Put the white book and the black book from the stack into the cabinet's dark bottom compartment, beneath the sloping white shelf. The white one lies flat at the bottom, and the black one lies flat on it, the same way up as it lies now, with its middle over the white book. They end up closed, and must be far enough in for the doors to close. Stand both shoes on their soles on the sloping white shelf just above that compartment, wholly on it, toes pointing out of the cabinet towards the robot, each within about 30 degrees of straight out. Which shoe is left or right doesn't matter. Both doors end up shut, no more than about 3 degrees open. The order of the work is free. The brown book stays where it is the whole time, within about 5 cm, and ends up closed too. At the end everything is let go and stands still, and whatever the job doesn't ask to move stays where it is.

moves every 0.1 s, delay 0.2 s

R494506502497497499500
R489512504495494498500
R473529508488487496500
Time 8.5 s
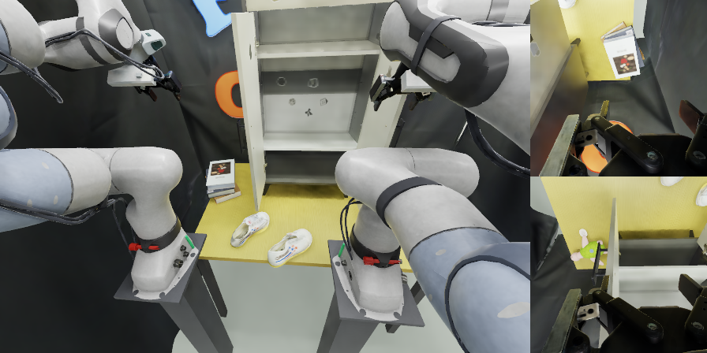C536 R585557403504589545400500509088e560543264 L408554446505588548401500510088e410512296

R459543513482480494500
R447555517476474492500
R440560521473471492500
R437562524472470492500
R437563524471469492500
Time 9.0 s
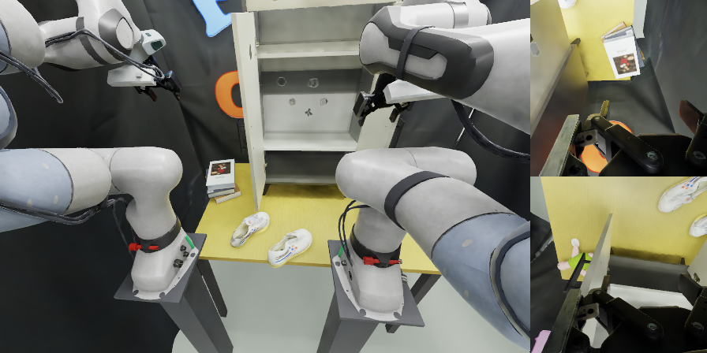C536 R574570405503595530401507490088e568533269 L408554446505588548401500510088e410512296

R440565521472469492500
R443564519474469493500
R447565514478470495500
R450568509482470497500
R454571502486470499500
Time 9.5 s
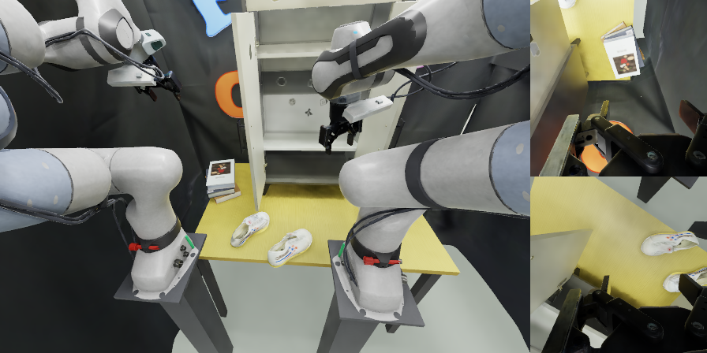C536 R553596410509600501413508451088e577502296 L408554446505588548401500510088e410512296

R456573496490470501500
R459575490492470503500
R461578486494470504500
R462580482494470505500
R463582481494470505500
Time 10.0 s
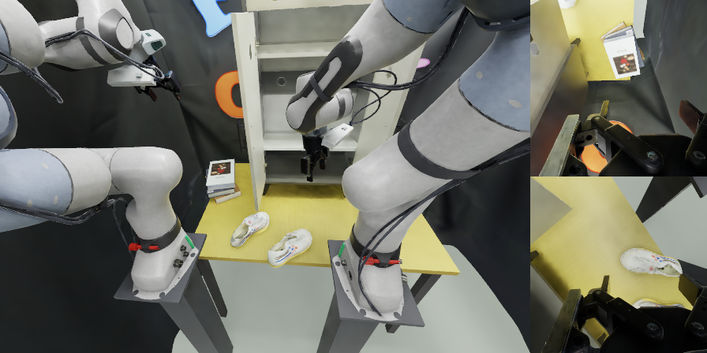C536 R538623410513599491439501421088e569487330 L408554446505588548401500510088e410512296

R463581481495469506500
R463580481495468508500
R463577481496465511500
R463574482497463514500
R462569484498460518500
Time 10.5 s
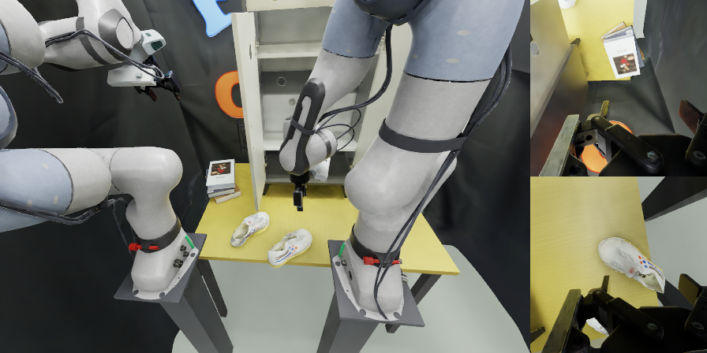C536 R526652403509599491476493403088e554490361 L408554446505588548401500510088e410512296

R463566484499459522500
R465562485499458524500
R466559485499458525500
R471547488498467521500
R475536491499475517500
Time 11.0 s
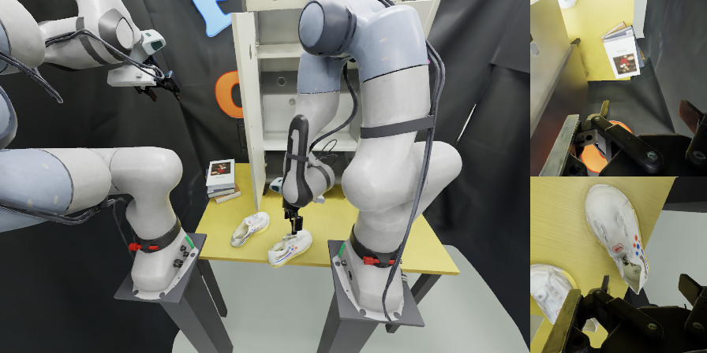C536 R514673396494599491525493404088e541506389 L408554446505588548401500510088e410512296

R482520497500486511500
R486507500501492507500
R491498501501496504500
R493494501501497503500
R495493500501498503500
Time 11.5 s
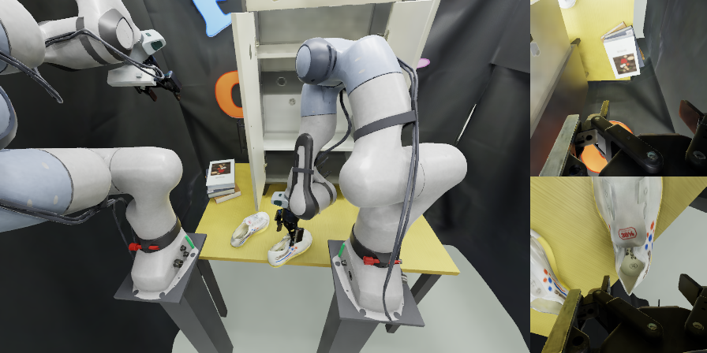C536 R508688392479597484554498416088e543525408 L408554446505588548401500510088e410512296

R495493499501498502500
R497494499
R499494499
R501495500
R502496500
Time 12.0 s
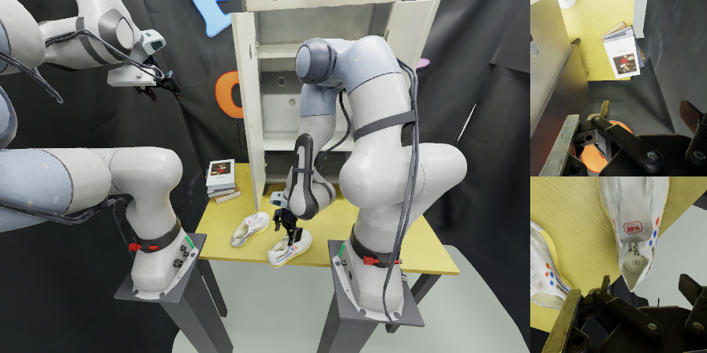C536 R506688392478596485556500417088e543526408 L408554446505588548401500510088e410512296

R503496500
R503497498
R502497498
R501498498
hold
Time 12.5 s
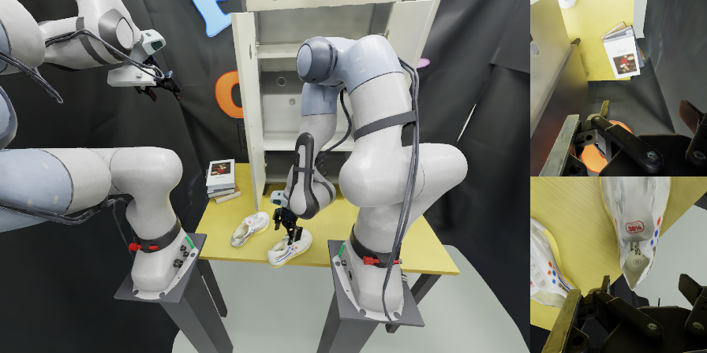C536 R506687393477596485556500417088e544525408 L408554446505588548401500510088e410512296

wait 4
R499510499499499500500
R498519498
R495537497
R493555495499498500500
R491568497
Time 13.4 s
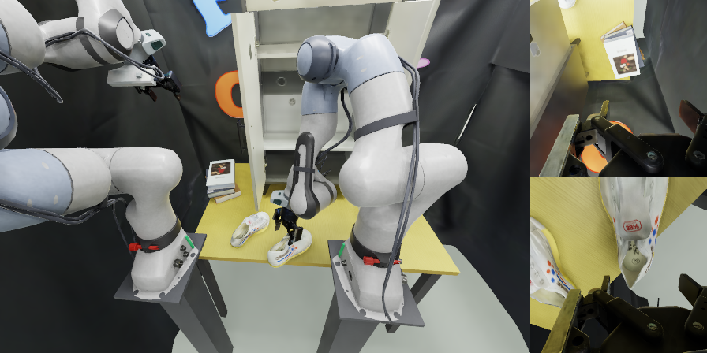C536 R506686392477596485556500417088e543526408 L408554446505588548401500510088e410512296

R491575498
R493567498
R496556500
R499539502
R501526504
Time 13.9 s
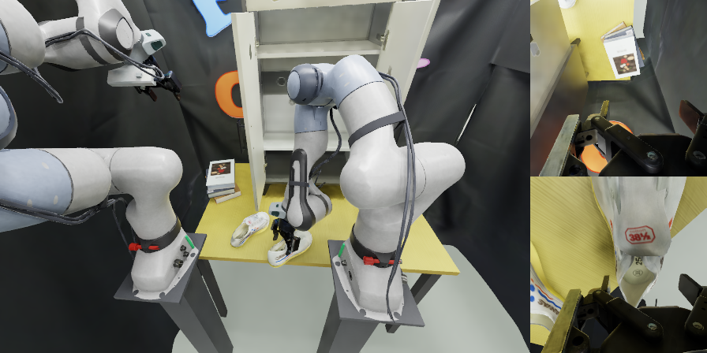C536 R504702390477596482557498418088e538541414 L408554446505588548401500510088e410512296

R503517505
R503513504503499499500
R504513503
R503513501
R502511500501500499460
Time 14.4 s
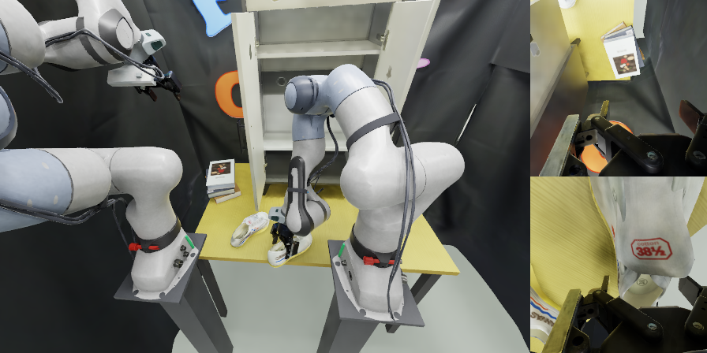C536 R503707390476596482557499418088e536547416 L408554446505588548401500510088e410512296

R500508499500500499460
R500504500500500500460
R501502499500500500460
R500502499499500500460
R500502499499500500460
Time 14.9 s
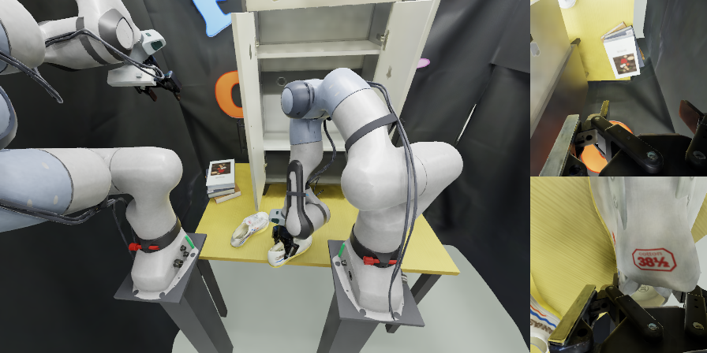C536 R504710391477596484558500418066e534550415 L408554446505588548401500510088e410512296

R500494499499500500460
R500486499
R503467500500502499490
R505447501500503499490
R514426505501509499490e531422482
R522409507501515499490e543405473
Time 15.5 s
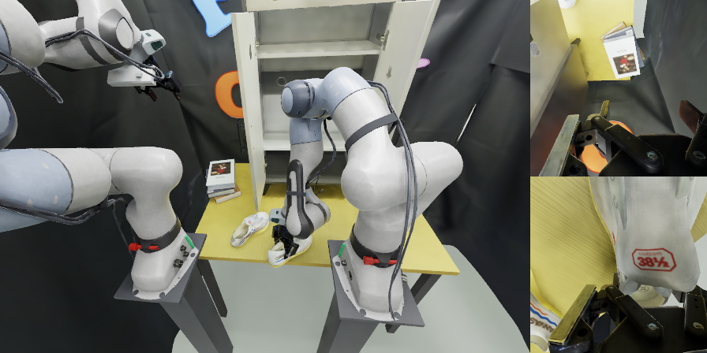C536 R504709391477596485558501418066e535547415 L408554446505588548401500510088e410512296

R525413504500515499490
R528424501500513499490
R523447496499509498490
R515465492498506498490
R507478491497504499490
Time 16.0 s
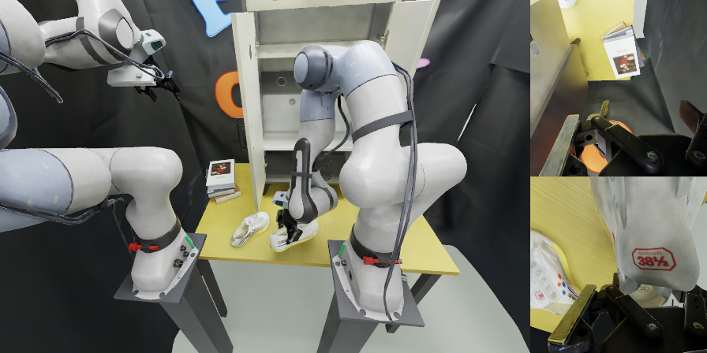C536 R507690396475596491548504412066e542529410 L408554446505588548401500510088e410512296

R502484491497503499490
R502486493497503499490
R502486494498503499490
R503486497
R503487500
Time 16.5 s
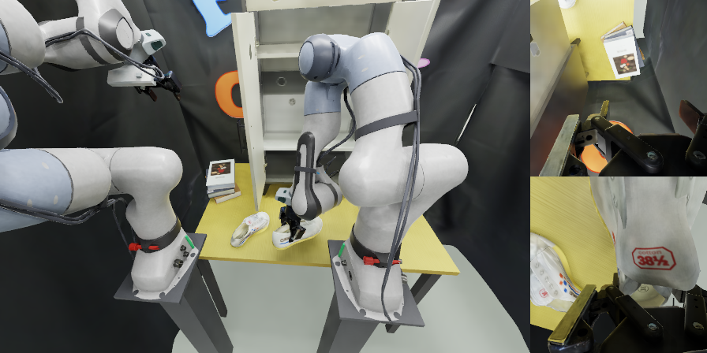C536 R510684394476597491545503411066e545523408 L408554446505588548401500510088e410512296

R502490502
R501494503
R499498502
R498501501
R498503500
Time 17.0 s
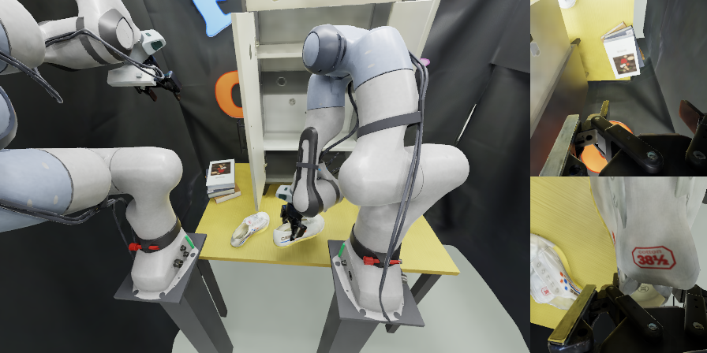C536 R512680394476597491543502410066e547519405 L408554446505588548401500510088e410512296

R498504500
R498504500
R498504500
R498504500
R498504500
R498504500
R498504500
R498504501
R498503502
R498502502
R499501502
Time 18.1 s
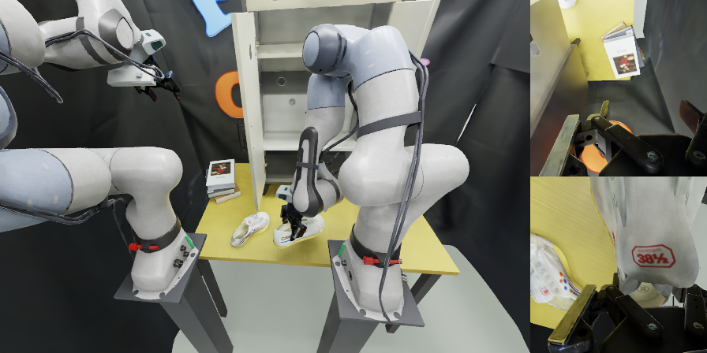C536 R512681393477597490543501410066e547519405 L408554446505588548401500510088e410512296

hold
hold
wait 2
R504494508500505499490
R507489516500510497490
R514476536499523492490
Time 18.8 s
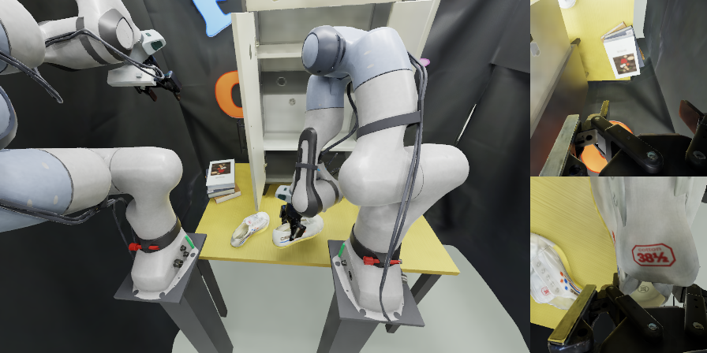C536 R511681394476597490543502410066e547519405 L408554446505588548401500510088e410512296

R520462554499533488490
R525448569499541485490
R529438577500545484490
R532431575500547485490
R532429569500547487490
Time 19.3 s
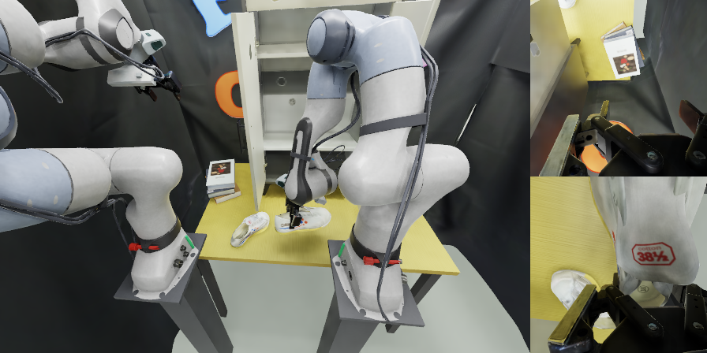C536 R516676410485599496509497400066e549511398 L408554446505588548401500510088e410512296

R532427562501545491490
R531427557502544494490
R532424550504542499490
R534422546505541502490
R537421543506539505490
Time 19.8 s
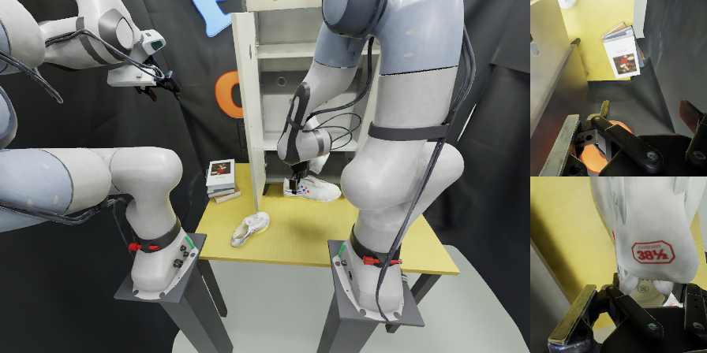C536 R526652437498600503451502413065e552494376 L408554446505588548401500510088e410512296

R538419541507539506490
R539428544507538507490
R541437548507538506490
R543456556505537505490
R545472564503537504490
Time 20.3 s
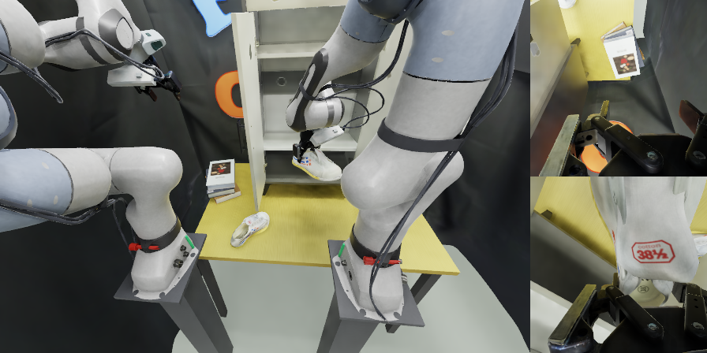C536 R536626455495599516415504448065e561488361 L408554446505588548401500510088e410512296

R546492574501537503490
R547508582499536502490
R545519590497533501490
R542525595496530500490
R537523600495524499490
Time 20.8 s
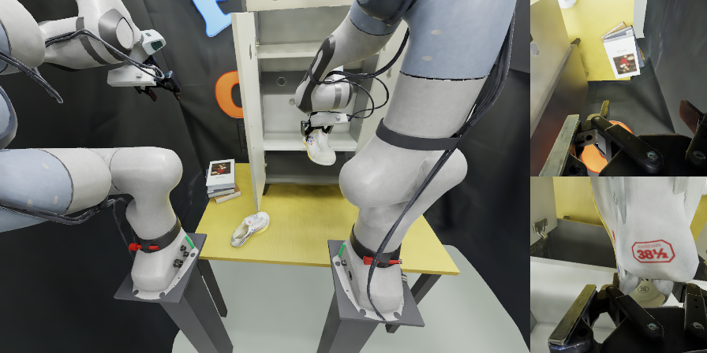C536 R547615474495597525401498489065e562489363 L408554446505588548401500510088e410512296

R532519602494519498490
R526512604493513498490
R523507605493509498490
R521509595493506498490
R521513584493504498490
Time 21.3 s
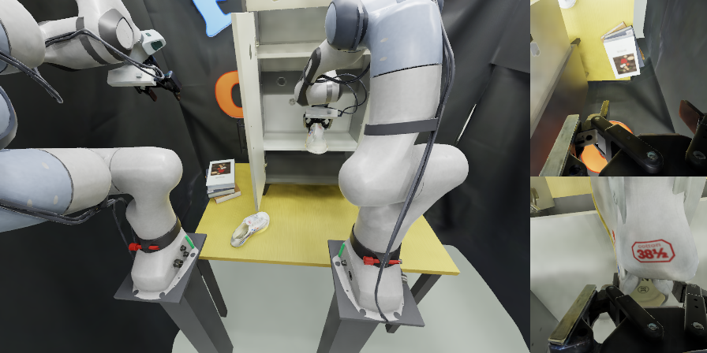C536 R555623510502598520402498518065e557504392 L408554446505588548401500510088e410512296

R520523561492503498490
R519529543493502499490
R518526527494502499490
R518520517495502500490
R518508510496502500490
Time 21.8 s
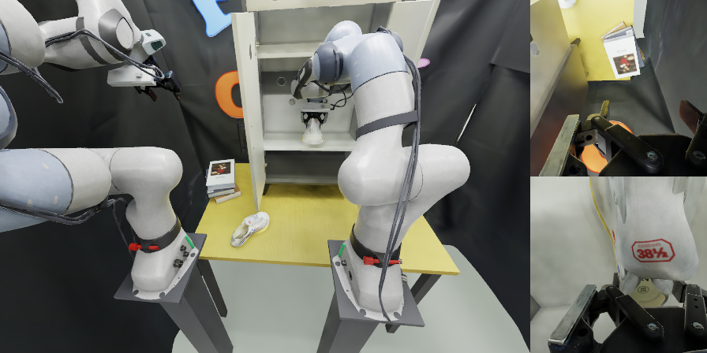C536 R556629533504599513402501521065e556525411 L408554446505588548401500510088e410512296

R517499506497502500490
R517497505
R517497502
R517498501498502500490
R517498501498502500490
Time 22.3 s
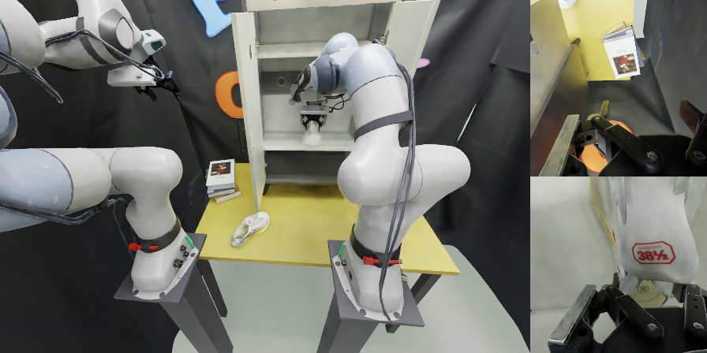C536 R556633536504599511402501521065e556532415 L408554446505588548401500510088e410512296

R516498501
R511499502
R505500501
hold
R498501500
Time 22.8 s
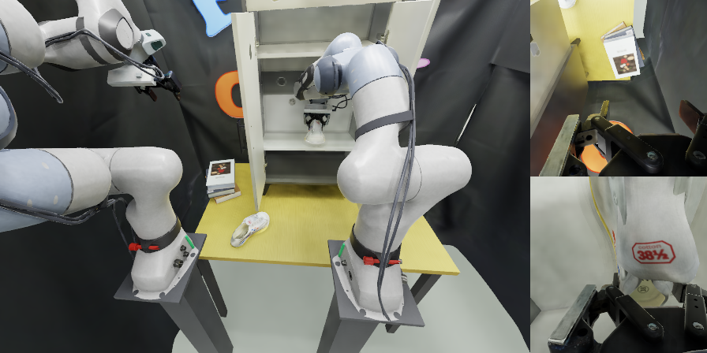C536 R561633537503599510403501524065e558533415 L408554446505588548401500510088e410512296

hold
hold
R502499499
R502499499
R502499499
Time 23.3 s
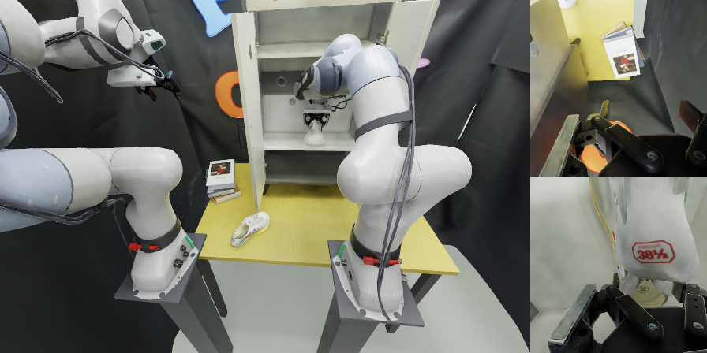C536 R560633537503599510403501523065e558533416 L408554446505588548401500510088e410512296

R502499499
hold
hold
hold
hold
R501499499500500499522
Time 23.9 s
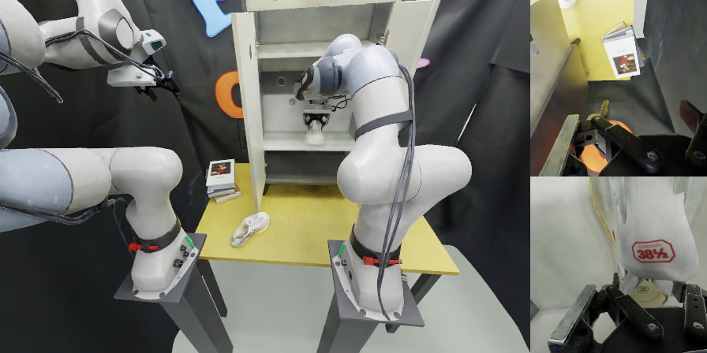C536 R560633537504599510403501523065e558533416 L408554446505588548401500510088e410512296

R501500499500500500523
R500500499500500500522
R500500499499500500516
R500495499501500500500
R500490499503500500500
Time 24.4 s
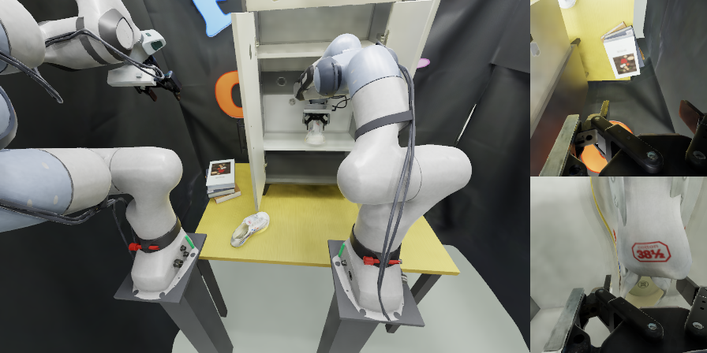C536 R561633537504599510403502523086e558533416 L408554446505588548401500510088e410512296

R500475500507500501500
R500463499511500501500
R498459489519500500500
R497469483517500499500
R494472469521500498500
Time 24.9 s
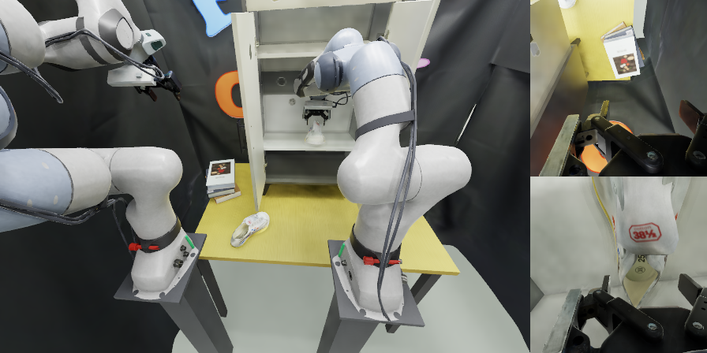C536 R561625540504598518403500523087e558528413 L408554446505588548401500510088e410512296

R491477452525500497500
R488478439529500497500
R485486415519498499500
R482493399508496502500
R482496391498495504500
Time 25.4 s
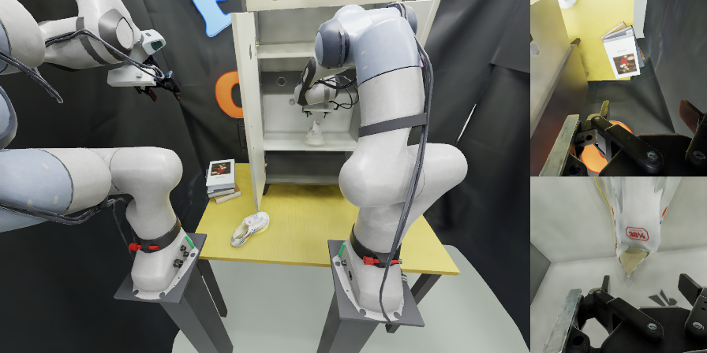C536 R559613535508587549402498520087e555511399 L408554446505588548401500510088e410512296

R483495392494494504500
R483496394492491503500
R481499396491489501500
R478506398490483498500
R476511400489479495500
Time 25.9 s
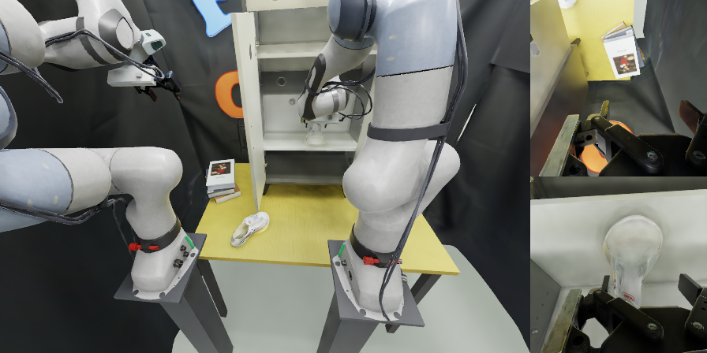C536 R553613501504588548401498510087e556495378 L408554446505588548401500510088e410512296

R472517404489474491500
R470521408490469488500
R467525412490464485500
R465528414490462484500
R463529417491460483500
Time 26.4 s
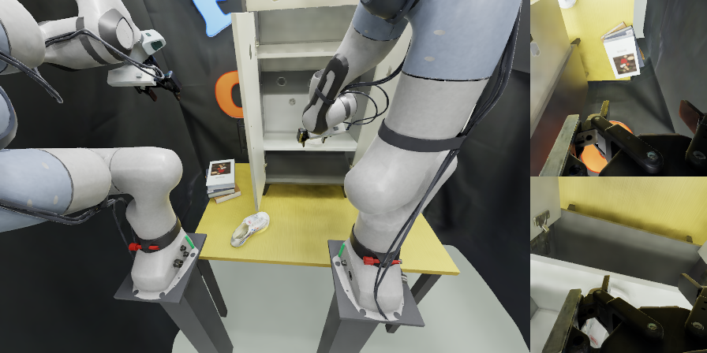C536 R544620467502594535403510479087e563488361 L408554446505588548401500510088e410512296

R462529420491459483500
R459529424492458483500
R457529427493457484500
R453529431494456484500
R451532434495455485500
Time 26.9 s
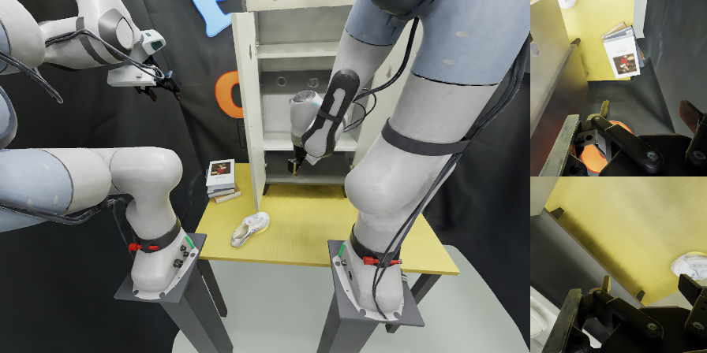C536 R531633440507596526427523436087e562487356 L408554446505588548401500510088e410512296

R447535437495455485500
R445539438494455485500
R442543443494456485500
R439544450494457485500
R435547465494459485500
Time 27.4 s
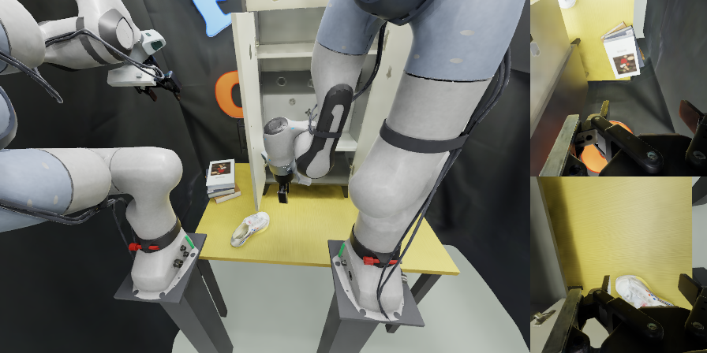C536 R511644411513596526486528405087e552489358 L408554446505588548401500510088e410512296

R433551476493461486500
R430556492493464487500
R428561504492466488500
R427565516492469488500
R426568523492471488500
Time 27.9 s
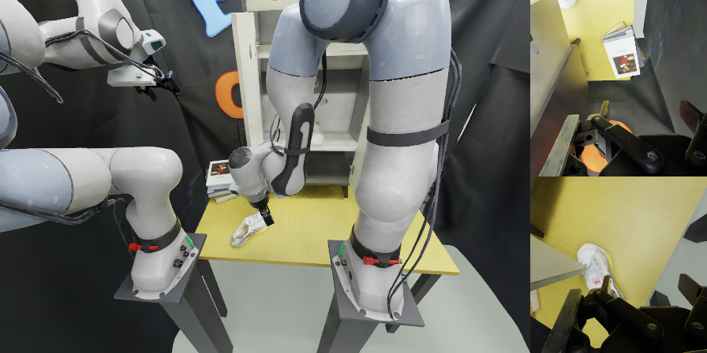C536 R492656399516594529535522409087e535496367 L408554446505588548401500510088e410512296

R427568525491474489500
R428567523491475490500
R441555515492482492500
R453544508493487494500
R470528499494493496500
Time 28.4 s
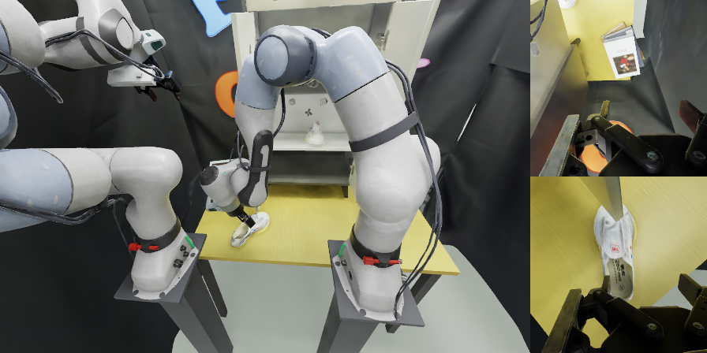C536 R465678411520593530572507431087e514518382 L408554446505588548401500510088e410512296

R482515493495497498500
R491506490496500499500
R495502489496501500500
R497502488496501500500e502502505
R497502488496501500500
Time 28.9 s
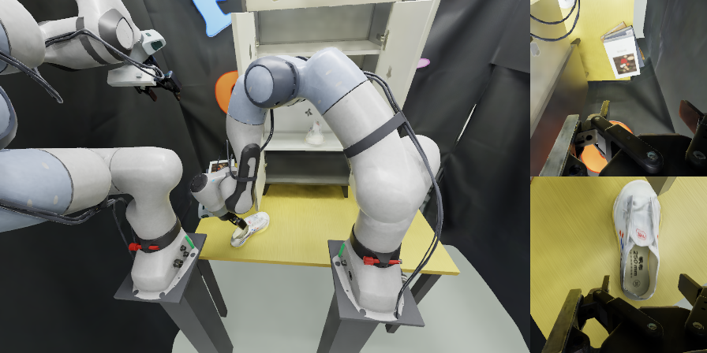C536 R456687415521593530579502438087e508530387 L408554446505588548401500510088e410512296

R498502490496502500500
R499502494497502500500
R501503498
R501503501
R501503501
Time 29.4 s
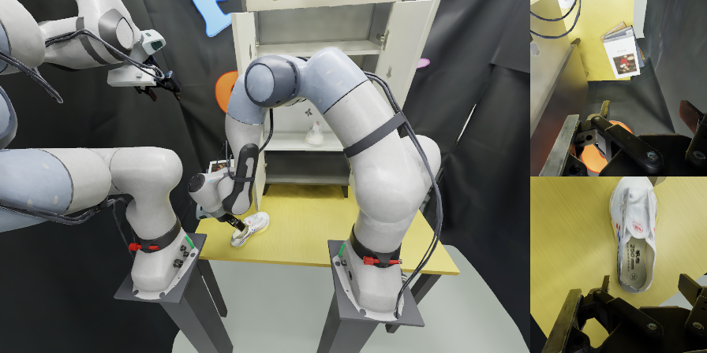C536 R455686411521594527578501437087e508530387 L408554446505588548401500510088e410512296

R500502500
R498501499
R498500499
R498500500
hold
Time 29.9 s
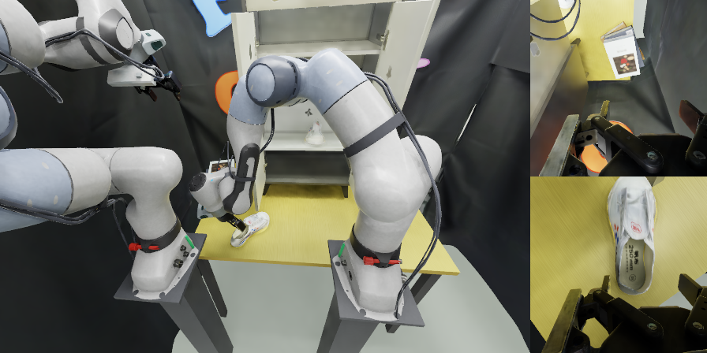C536 R456687412522594526577500437087e509531388 L408554446505588548401500510088e410512296

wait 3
R502508503
R504516505500498500500
R508533510
R510547516501497500500
R509554518501497501500
R507557518501497501500
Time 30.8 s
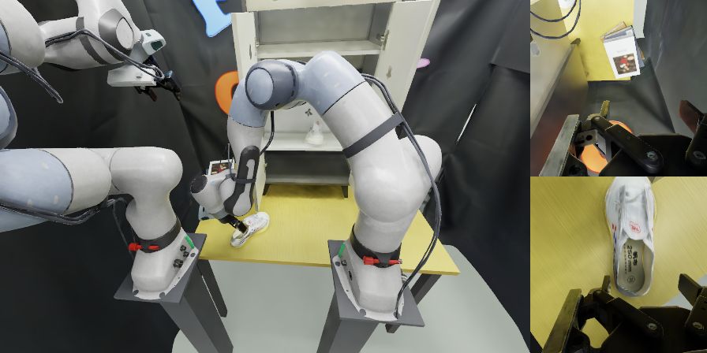C536 R458691412523594525577498437087e508534389 L408554446505588548401500510088e410512296

R502546514502498502500
R498534511502498502500
R495518508503498503500
R495507506503498503500
R495500505503498503500
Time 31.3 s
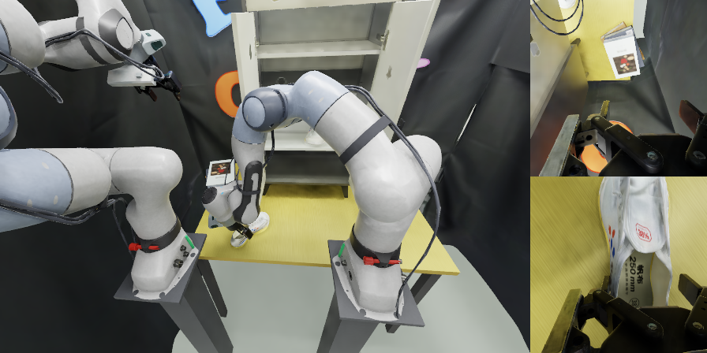C536 R462708417524594524578496437088e505547393 L408554446505588548401500510088e410512296

R496497504503499502500
R497497504503499502500
R498497503503499502500
R499498503502499502460
R500497502502500501460
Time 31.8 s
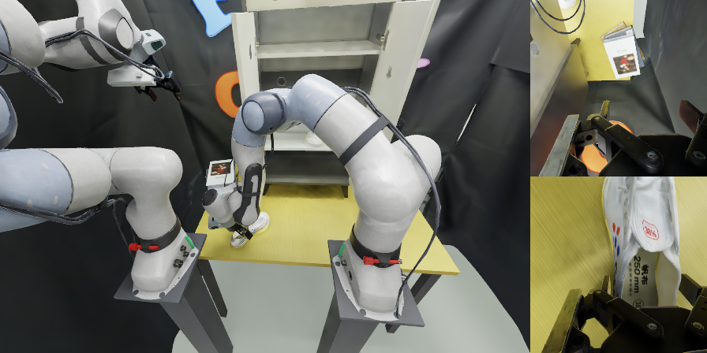C536 R461710417523594525579498438088e505549393 L408554446505588548401500510088e410512296

R501497501501500501460
R501497500501500500460
R502498500500500500460
R502498500500500500460
R503495496500500500460
